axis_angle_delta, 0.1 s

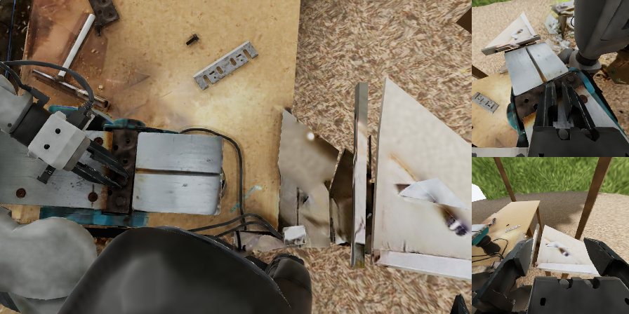R 167 -275 231, 88 40 -26, 40 -91 -4, 80. L 105 177 155, -7 -88 -48, -100 8 1, 11. Camera 108 10 761, 14 7 -99, 45 -89 0

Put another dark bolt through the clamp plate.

right position: 0.0 0.0 0.0
left position: 0.0 0.0 0.0; gripper: 2.4
